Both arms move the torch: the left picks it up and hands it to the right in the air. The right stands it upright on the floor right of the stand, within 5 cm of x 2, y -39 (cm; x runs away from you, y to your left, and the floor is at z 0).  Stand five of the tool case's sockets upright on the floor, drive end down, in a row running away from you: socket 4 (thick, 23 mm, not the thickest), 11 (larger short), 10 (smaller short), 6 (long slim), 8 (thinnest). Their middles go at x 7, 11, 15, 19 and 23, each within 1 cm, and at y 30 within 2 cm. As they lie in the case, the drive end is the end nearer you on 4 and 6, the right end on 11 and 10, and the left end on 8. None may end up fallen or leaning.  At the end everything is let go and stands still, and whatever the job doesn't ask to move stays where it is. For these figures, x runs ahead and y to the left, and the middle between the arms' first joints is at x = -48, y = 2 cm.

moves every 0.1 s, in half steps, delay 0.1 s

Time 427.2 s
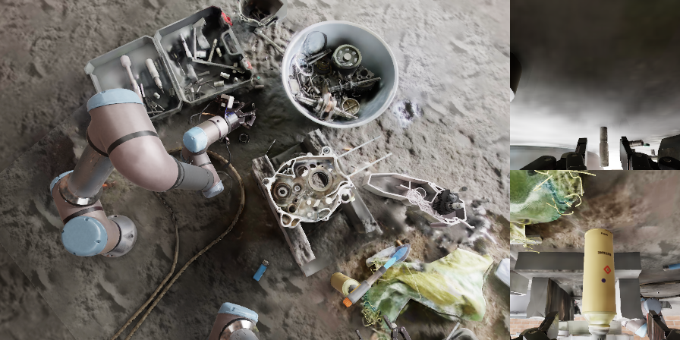C578 R580732190462542582409500458087 L495766374561550561429500571035

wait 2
L491486492
L484472485
L463444483496502507500
L446422486490504516500
L428412516475510537500
L413410546464514557500
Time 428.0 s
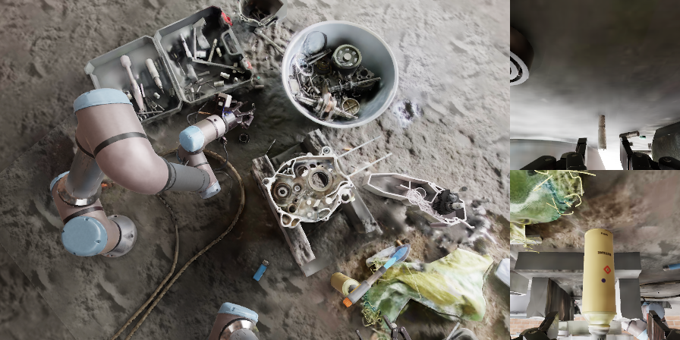C578 R580732190462542582409500458087 L491759372560554559430499572035

L407428569454518573500
L405444583447520583500
L400460590443522587500
L400472596439522591500
L398478599436524594500
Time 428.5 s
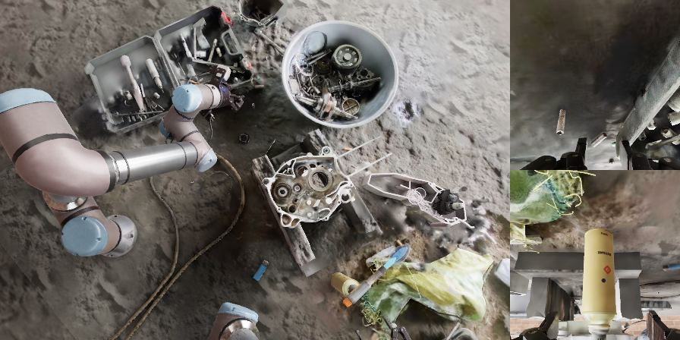C578 R580732190462542582409500458087 L479752383538584539439491578035

L395480601434524598500
L392482604432524601500
L391486606430526602500
L391486606432526601500
L392488604433524600500
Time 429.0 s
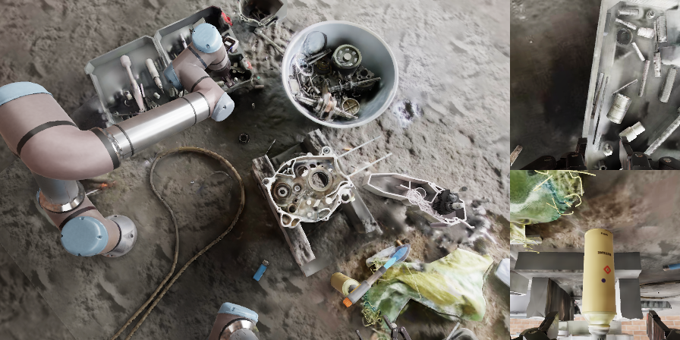C578 R580732190462542582409500458087 L467750397499599510451491587035

L399502594439522591500
L405514586446520581500
L420522567457516564500
L437528550468512547500
L458524531479508530500
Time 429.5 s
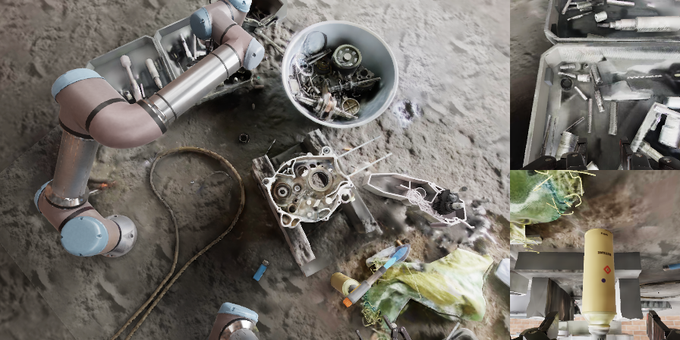C578 R580732190462542582409500458087 L454751410459590486463498593035

L473518519487504518500
L485514510493502510500
L492510506496502504500
L494508503
L497506503
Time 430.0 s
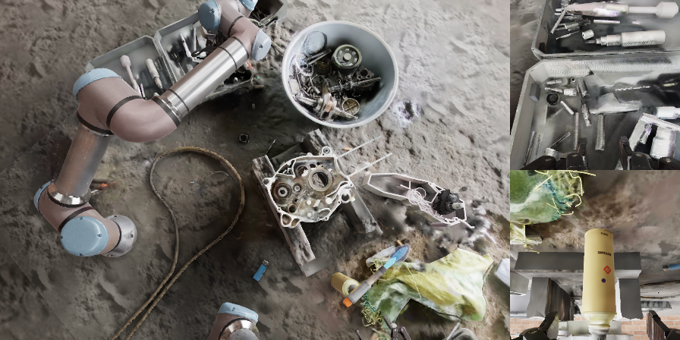C578 R580732190462542582409500458087 L451753412452586482465500594035

L499504501
hold
hold
hold
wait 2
L491514494500504500486
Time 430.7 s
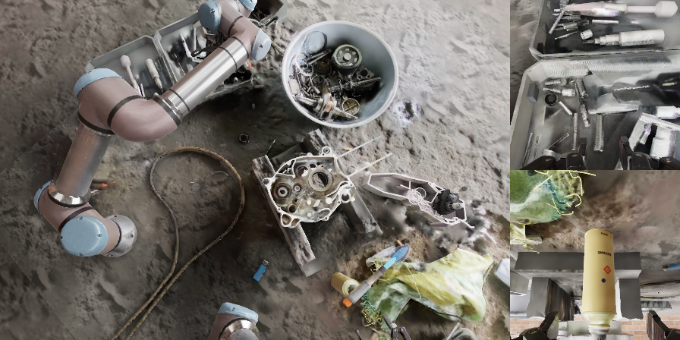C578 R580732190462542582409500458087 L451753413452586482465501594035

L482526490500508500486
L466544483500512500486
L456556479501518499490
L460558481501516499494
L466554483501512499500
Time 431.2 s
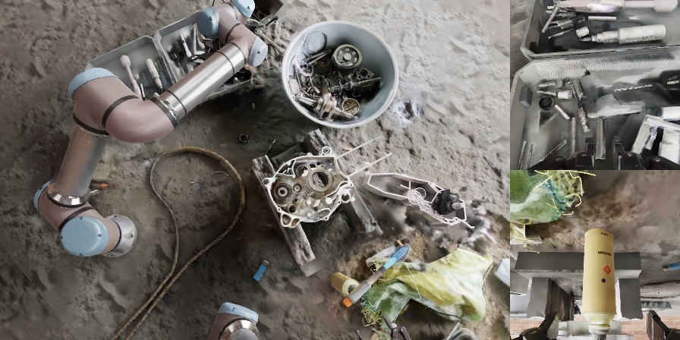C578 R580732190462542582409500458087 L447760411451586484471501596021

L476544490500508500500
L484536493
L490524496
L493514499
L497506500501500501479
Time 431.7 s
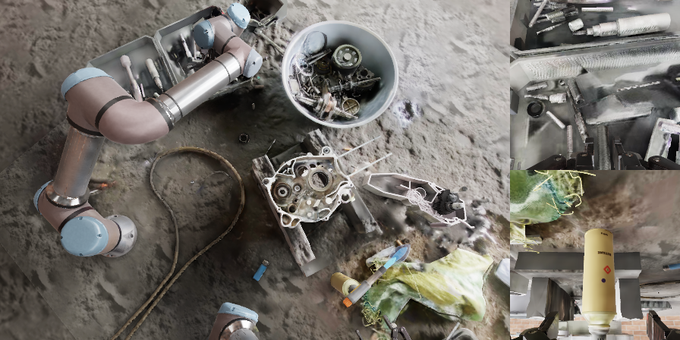C578 R580732190462542582409500458087 L444766409450586486474501597021

L499502501501500501479
L500500500500500500479
hold
L500500500500500500486
L500500500500500500487
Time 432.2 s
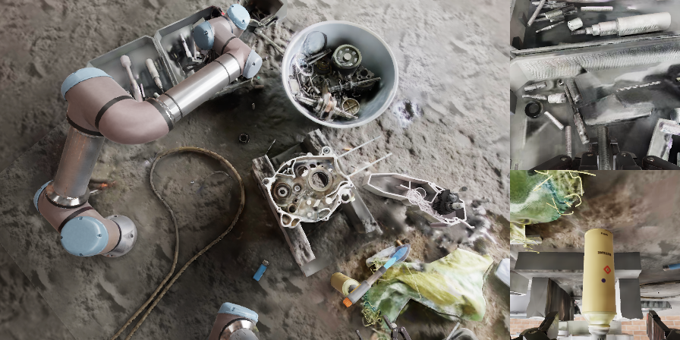C578 R580732190462542582409500458087 L444766409450585486474500597013

L500500500500500500487
hold
L503478500
L507458501501500499490
L518418490510494482490
L530384481521490464490
L558398450533484443490
L581422423543478425490
L604452400550474412490
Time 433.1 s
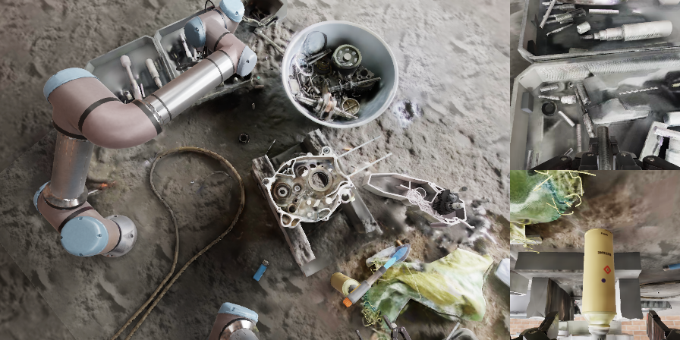C578 R580732190462542582409500458087 L449754406465593493469496595013

L618472383556472403490
L625484373557472399490
L626490369558472398490
L627490364558472398490
L627490362558470395490
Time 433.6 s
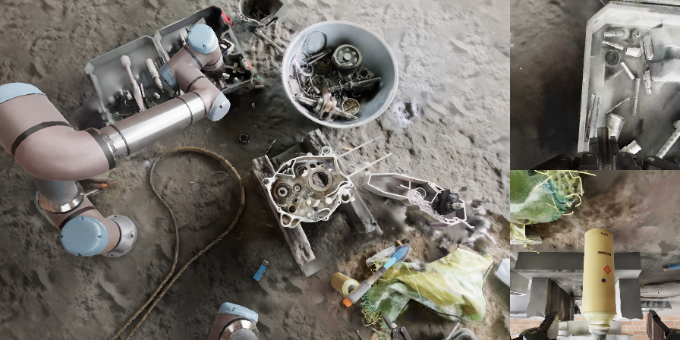C578 R580732190462542582409500458087 L467752389512597520451488587013

L626496363558470395490
L623502363558470392490
L601532383554472399490
L583564402551474405490
L554578425542478420490
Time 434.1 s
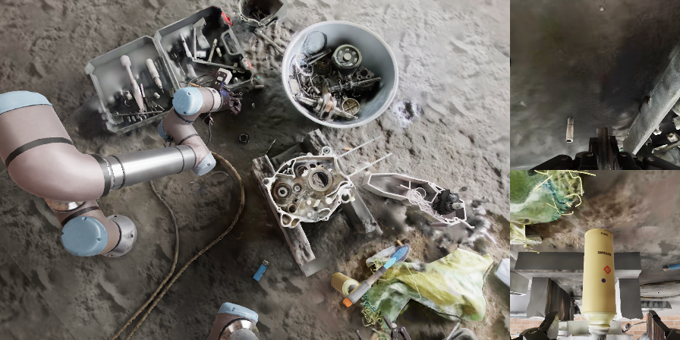C578 R580732190462542582409500458087 L484754374547575547436492577013

L535586445533482437490
L517578460522488455490
L504564473515492470490
L498542484507496484490
L499526493504498493490
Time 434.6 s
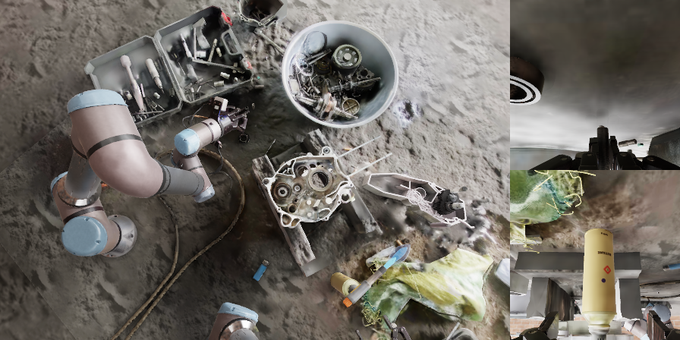C578 R580732190462542582409500458087 L488764368560553560430499571013

L499514496501498496525
L500508500501500499525
L500504500500500500525
L500502500500500500525
L500500500500500500520
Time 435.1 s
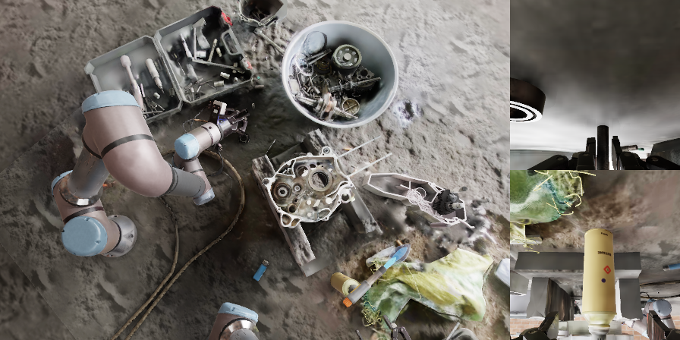C578 R580732190462542582409500458087 L488766367561552560430500571034

hold
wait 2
L491486492
L483472483
L463444483490492499500
L448420485480484497500
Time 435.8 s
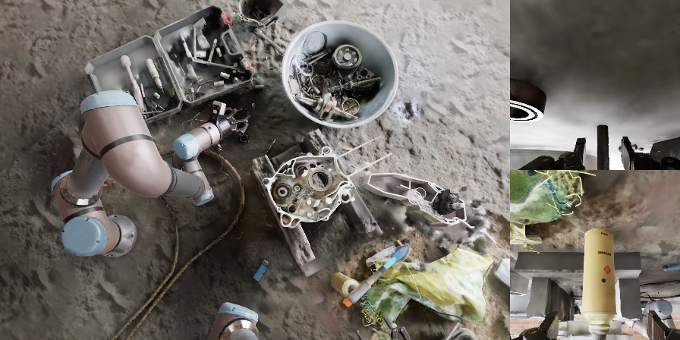C578 R580732190462542582409500458087 L487764366561552560430500571038

L427412509459470499500
L408410531441456498500
L386428545426446498500
L365444549417438497500
L348462549412434495500
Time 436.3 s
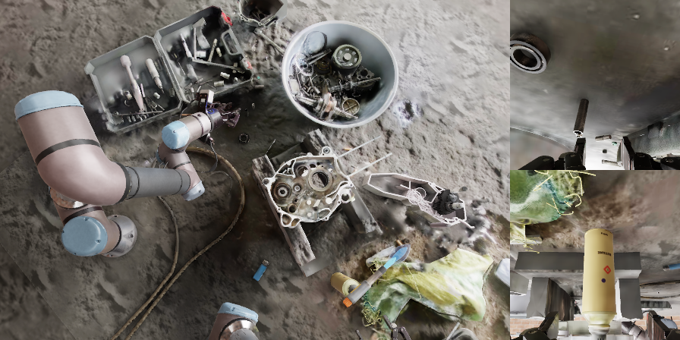C578 R580732190462542582409500458087 L474753369550567555417518554038

L335474545411432494500
L326482543409432495500
L322486541409432495500
L322488541409432495500
L322488541409432495500
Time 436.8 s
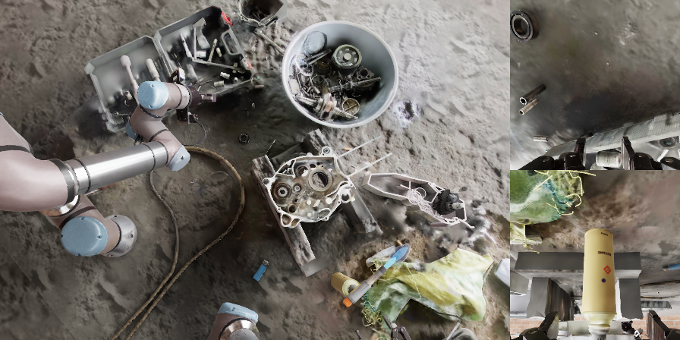C578 R580732190462542582409500458087 L449750377536587533407535509038

L324488540409432495500
L324488540409432495500
L324488540409432495500
L324490540409432495500
L328494538412434495500
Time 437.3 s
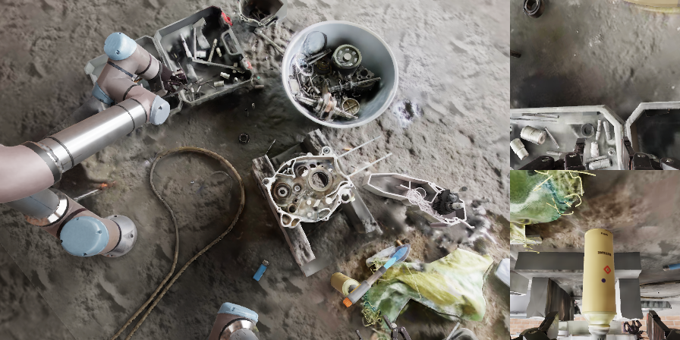C578 R580732190462542582409500458087 L423749383531595501413529461038

L331496538414434494500
L346508534424442495500
L362520532433450496500
L391524525449462498500
L415526518460470498500
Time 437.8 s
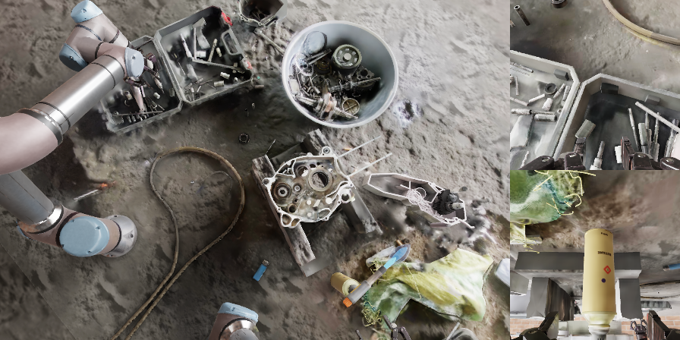C578 R580732190462542582409500458087 L400750389537589473430508429038

L445518510475480497500
L466512506484488499500
L483506503492494500500
L490504502
L496502501
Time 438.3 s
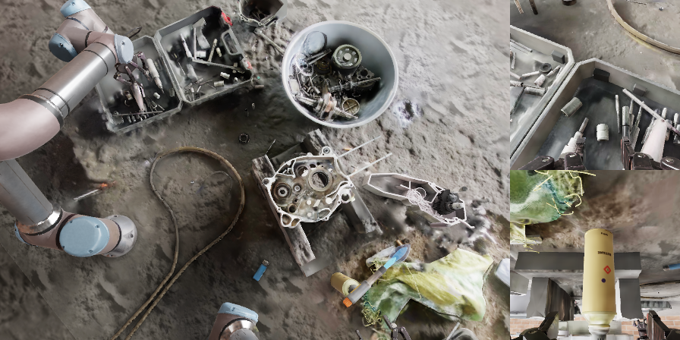C578 R580732190462542582409500458087 L393753390540585467436500423038

hold
hold
hold
hold
hold
L508514491500498500485
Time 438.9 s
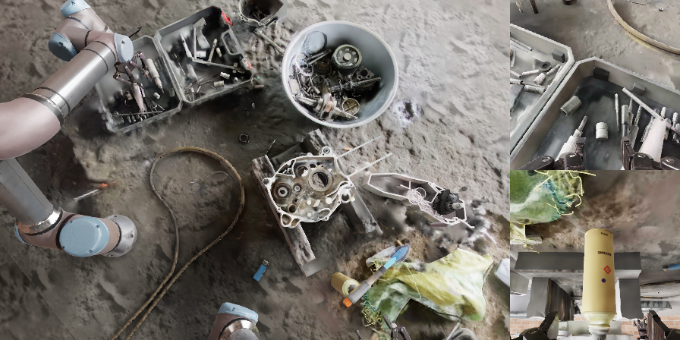C578 R580732190462542582409500458087 L393753391540585467437500423038

L517526486500498500485
L527548476500496500485
L536562469
L534562471500496500494
L528560477
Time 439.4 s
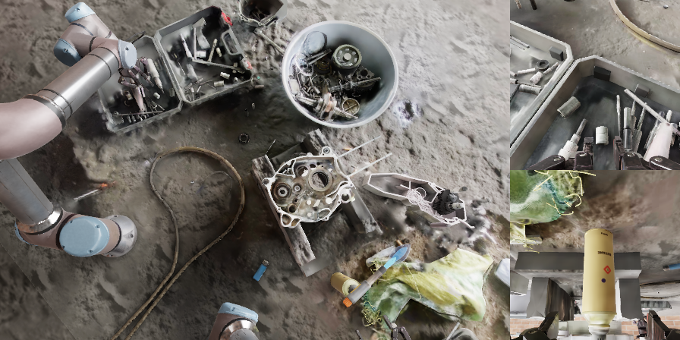C578 R580732190462542582409500458087 L396759388541585467438500422023

L520548483
L514540489
L510528493
L507518496
L506510497500500500477
